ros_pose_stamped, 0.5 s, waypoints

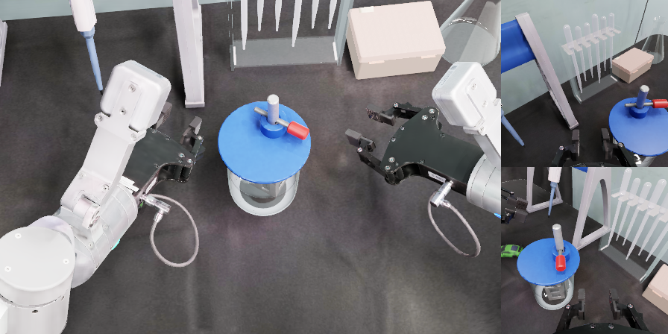R 523 -133 147, 66 65 -38, 72 -68 11, 31. L 530 75 172, 81 -42 -42, -50 -86 -11, 28. Camera 167 24 784, 45 -3 -89, -8 -100 0
right_pose: {position: {x: 0.5233, y: -0.1333, z: 0.1469}, orientation: {x: -0.749, y: -0.356, z: -0.529, w: 0.180}}
right_gripper: {position: 0.0308}
left_pose: {position: {x: 0.5297, y: 0.0746, z: 0.1717}, orientation: {x: 0.804, y: -0.250, z: 0.531, w: 0.095}}
left_gripper: {position: 0.0283}

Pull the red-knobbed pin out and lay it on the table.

right_pose: {position: {x: 0.5040, y: -0.0888, z: 0.1693}, orientation: {x: -0.748, y: -0.398, z: -0.470, w: 0.248}}
right_gripper: {position: 0.0292}
left_pose: {position: {x: 0.5110, y: -0.0039, z: 0.2038}, orientation: {x: 0.836, y: -0.258, z: 0.463, w: 0.143}}
left_gripper: {position: 0.0275}
